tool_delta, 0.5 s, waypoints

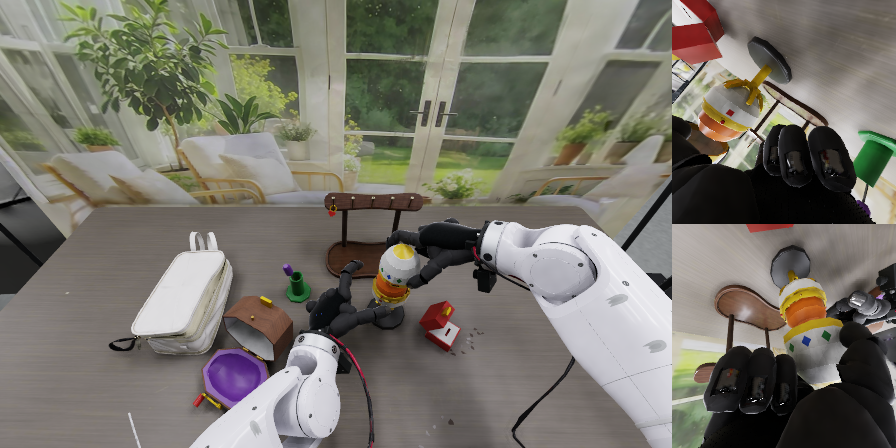R 139 450 358, -60 78 -20, 31 0 -95, 68, tips -42 -104 210, -27 -191 207, -10 -118 108, 4 -115 107, 15 -113 96. L 67 536 335, 90 29 32, -33 1 94, 91, tips -64 103 195, -45 215 193, -8 128 111, 4 125 96, 20 119 86. Camera 616, 0 68 73, 100 0 0

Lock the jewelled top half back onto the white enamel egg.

R498497507499500497458t500500500 L500500500500500500501t502501501i501499500
